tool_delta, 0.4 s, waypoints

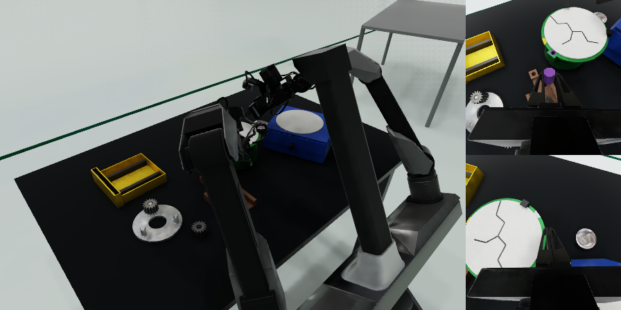R 42 565 1025, -68 64 37, 47 0 88, 0. L -32 554 781, -23 60 76, 96 2 28, 18. Camera 694, 0 59 81, 100 0 0

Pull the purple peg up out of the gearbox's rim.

R500500500500500500500 L407489441496450505482
